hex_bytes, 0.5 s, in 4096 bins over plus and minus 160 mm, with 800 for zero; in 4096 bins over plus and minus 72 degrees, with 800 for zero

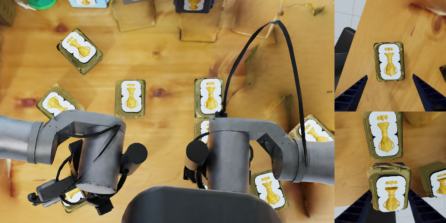R 100 1044 53, 0 100 0, 100 0 -8, 67. L -176 1053 41, -29 94 -16, -44 2 90, 91. Camera 1130, 0 98 19, 100 0 0

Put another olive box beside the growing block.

7DB7EB8097FD80B7BE7FC82C80F8147F68077CF1B9
